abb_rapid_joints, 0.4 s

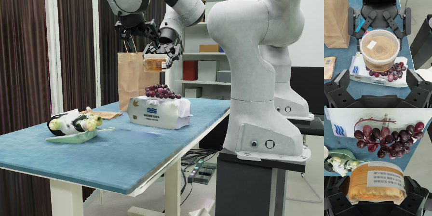R joints 26 -8 4 -147 72 138 16, 373 84 221, -4 71 -70, -100 -5 0, 80. L joints 132 47 -124 -155 -7 127 46, 374 173 289, 3 -69 -73, -100 -5 0, 85. Camera -151 1079 279, 44 -88 -19, -89 -45 0
T_ROB_R: MoveAbsJ [26.2,-7.6,4.1,-146.8,71.9,137.9,15.7], vmax, fine, tool0;
T_ROB_R: g_MoveTo 80.4;
T_ROB_L: MoveAbsJ [132.2,46.5,-123.6,-154.9,-7.5,127.4,45.9], vmax, fine, tool0;
T_ROB_L: g_MoveTo 85.0;

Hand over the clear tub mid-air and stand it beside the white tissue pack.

T_ROB_R: MoveAbsJ [26.6,-7.3,4.9,-145.7,71.2,138.6,17.4], vmax, fine, tool0;
T_ROB_R: g_MoveTo 40.8;
T_ROB_L: MoveAbsJ [131.4,47.5,-123.2,-156.4,-8.6,129.4,46.1], vmax, fine, tool0;
T_ROB_L: g_MoveTo 84.9;
